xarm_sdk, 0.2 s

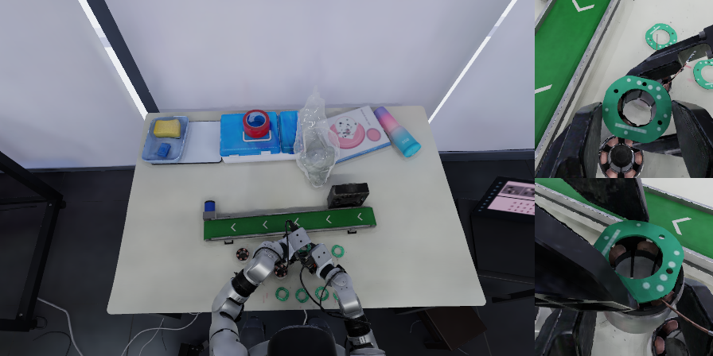R 316 -51 76, 71 54 -44, 60 -80 0, 44. L 317 -41 110, 31 -64 -70, -90 -44 1, 41. Camera 51 51 1084, 46 1 -89, 0 -100 -2
right.set_servo_cartesian([316.2, -50.9, 76.3, -179.5, -63.9, 36.7])
right.set_gripper_position(465)
left.set_servo_cartesian([316.8, -41.2, 110.4, 178.9, -45.4, -63.0])
left.set_gripper_position(440)

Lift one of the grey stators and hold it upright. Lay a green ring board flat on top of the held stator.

right.set_servo_cartesian([316.2, -50.9, 76.3, -179.7, -63.9, 36.9])
right.set_gripper_position(355)
left.set_servo_cartesian([315.8, -42.2, 109.7, 178.6, -45.6, -62.9])
left.set_gripper_position(327)
